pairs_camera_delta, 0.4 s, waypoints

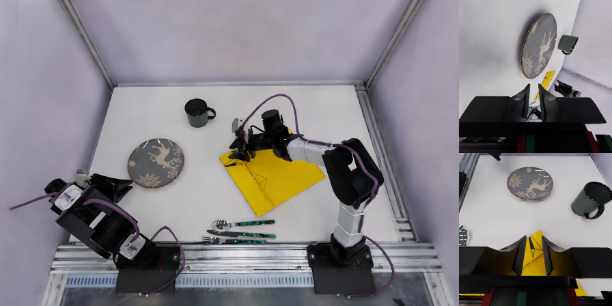R 8 -7 998, -92 12 37, 8 -88 47, 36. L -348 107 956, 35 -33 88, 24 -88 -42, 20. Camera 956, -2 -51 -86

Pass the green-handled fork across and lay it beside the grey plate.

R: position x=+14 y=+49 z=-30 rotation rx=-0.2 ry=+4.7 rz=-2.1 grip=-1 | L: position x=+0 y=+0 z=+0 grip=-1
